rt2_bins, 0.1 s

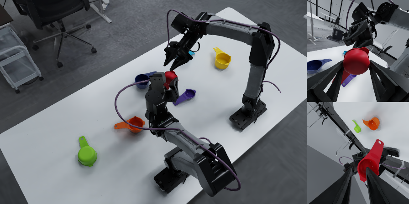R 298 36 279, -17 90 -39, -61 -41 -68, 30. L 252 74 259, 50 -86 -4, -78 -47 42, 56. Camera -193 520 1059, 42 -35 -84, -62 -78 1

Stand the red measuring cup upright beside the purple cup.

0 128 128 128 128 128 129 171 128 128 128 128 128 128 103
